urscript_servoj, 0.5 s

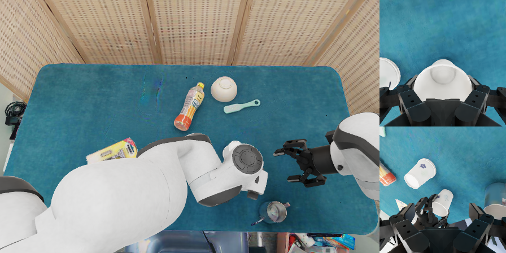R joints 1 -8 -26 -148 36 120 -44, 383 -297 177, 3 60 -80, -74 -53 -42, 85. L joints -17 20 -30 -133 19 149 1, 344 -140 60, -1 -1 -100, -95 30 0, 70. Camera 214 -22 867, 39 3 -92, 4 -100 -1
servoj([0.0260, -0.1478, -0.4490, -2.5801, 0.6235, 2.0934, -0.7765]) # right
rq_move(1) # right
servoj([-0.2904, 0.3571, -0.5239, -2.3212, 0.3389, 2.6086, 0.0096]) # left
rq_move(46) # left

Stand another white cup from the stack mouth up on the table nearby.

servoj([-0.0880, -0.4046, -0.3281, -2.7645, 0.1557, 2.1412, -0.6058]) # right
servoj([-0.2988, 0.3545, -0.5165, -2.3252, 0.3378, 2.6117, 0.0081]) # left
